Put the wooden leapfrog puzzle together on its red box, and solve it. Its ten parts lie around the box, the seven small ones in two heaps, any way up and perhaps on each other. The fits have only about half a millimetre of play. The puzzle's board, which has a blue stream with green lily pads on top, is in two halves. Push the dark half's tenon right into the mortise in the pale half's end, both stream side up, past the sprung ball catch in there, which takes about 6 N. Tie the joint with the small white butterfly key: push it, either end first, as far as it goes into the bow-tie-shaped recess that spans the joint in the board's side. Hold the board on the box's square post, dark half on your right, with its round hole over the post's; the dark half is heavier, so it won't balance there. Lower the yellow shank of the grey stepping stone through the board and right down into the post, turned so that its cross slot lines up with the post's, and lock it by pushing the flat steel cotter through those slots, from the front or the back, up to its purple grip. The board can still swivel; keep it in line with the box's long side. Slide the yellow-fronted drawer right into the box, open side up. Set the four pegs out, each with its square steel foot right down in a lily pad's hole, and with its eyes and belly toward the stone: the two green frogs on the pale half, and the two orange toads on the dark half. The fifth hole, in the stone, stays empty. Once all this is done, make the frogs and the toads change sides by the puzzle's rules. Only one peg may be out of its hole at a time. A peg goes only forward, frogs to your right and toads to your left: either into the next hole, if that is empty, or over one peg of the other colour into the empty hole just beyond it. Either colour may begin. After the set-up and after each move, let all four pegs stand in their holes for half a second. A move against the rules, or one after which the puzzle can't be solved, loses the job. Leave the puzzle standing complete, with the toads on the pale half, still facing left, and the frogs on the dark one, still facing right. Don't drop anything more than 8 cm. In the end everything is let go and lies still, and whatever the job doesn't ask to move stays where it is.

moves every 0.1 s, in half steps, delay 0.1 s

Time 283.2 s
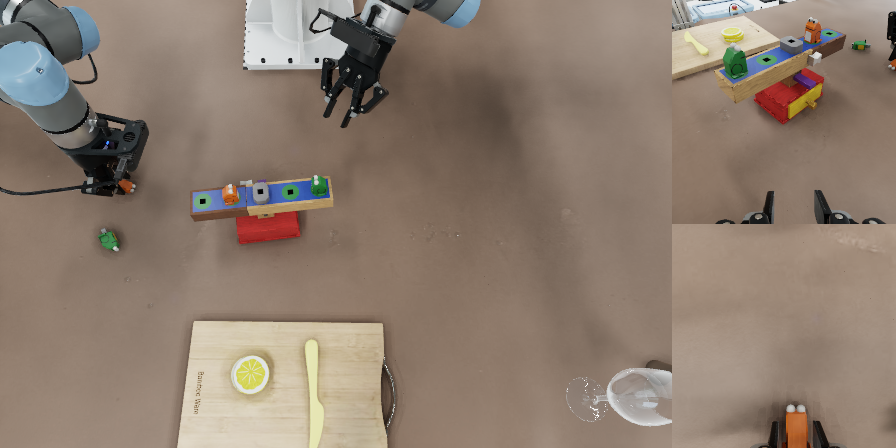C567 R404698350500600500489500401032 L506681378461573444417500556038

R500508498
R500510498
R500510500
R500508500
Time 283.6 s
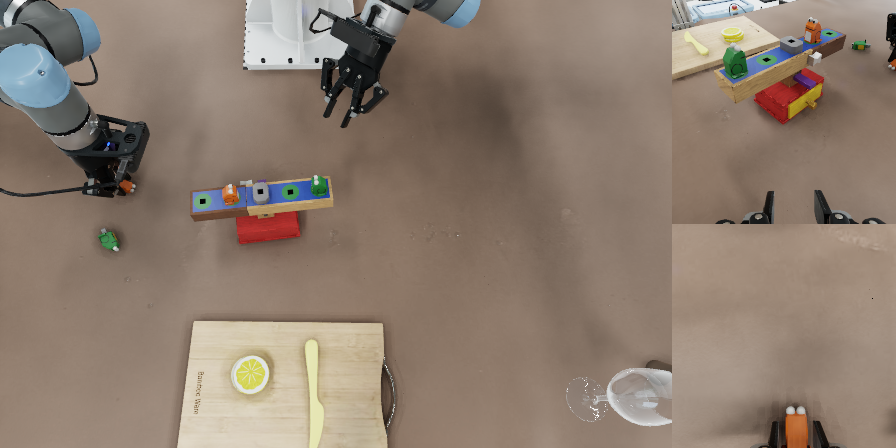C567 R404699350500600500489500401032 L506681378461573444417500556038

R500506500
hold
hold
hold
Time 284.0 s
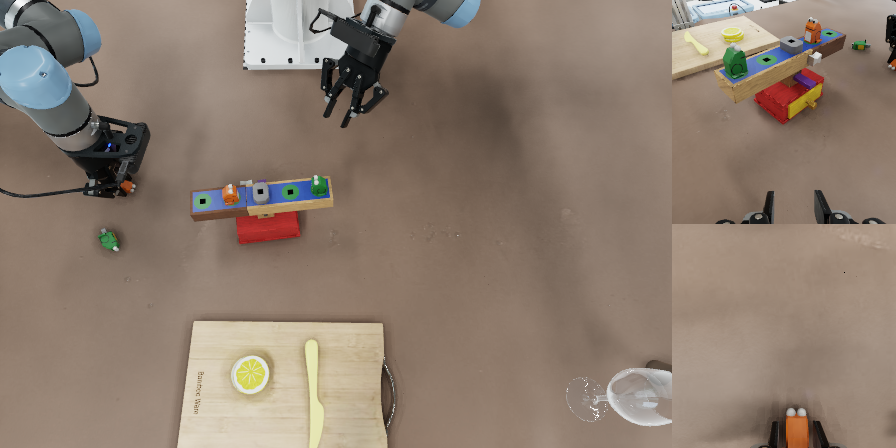C567 R404700350500600500488500401032 L506681378461573444417500556038

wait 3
R500500500500500498468
R500500500500500498468
R500500500500500498468
hold
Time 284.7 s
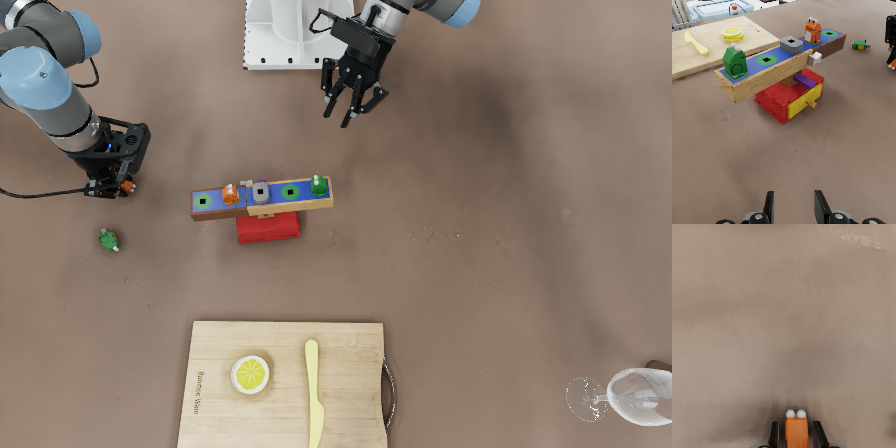C567 R405700350501600500488500401023 L506681378461573444417500556038

R496500500500500500478
R496500500500500500483
R498500500500500500483
R498500500500500500483
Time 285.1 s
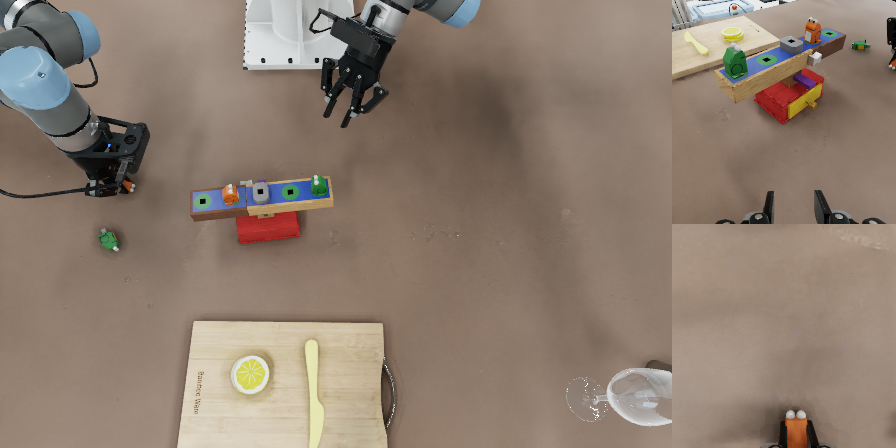C567 R404700350501600500488500401018 L506681378461573444417500556038

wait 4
R502470500
R502440500
R502440500
R502450500
R502470500
